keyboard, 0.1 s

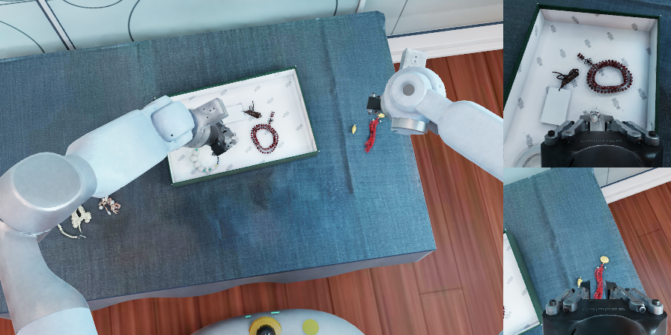R 274 1146 455, 3 96 28, 98 3 -20, 20. L -42 1258 435, 38 90 22, 39 5 -92, 18. Camera 1274, 0 96 28, 100 0 0

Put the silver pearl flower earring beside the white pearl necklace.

R> x1 L> a1 r4 x6
